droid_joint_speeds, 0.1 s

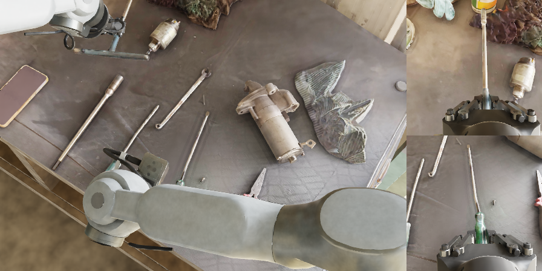R joints 22 80 -84 103 145 15 72, 420 68 36, 43 1 -90, 4 -100 1, 20. L joints -36 -50 99 -64 -141 25 -33, 698 376 83, 48 14 -87, 29 -96 0, 14. Camera 143 -148 956, 41 22 -88, 47 -88 0

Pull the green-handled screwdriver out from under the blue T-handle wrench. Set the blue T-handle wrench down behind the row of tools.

[-0.07, 0.08, -0.01, -0.09, -0.01, 0.12, 0.04, 1.00, 0.09, 0.05, 0.02, 0.19, 0.00, 0.00, 0.09, 1.00]
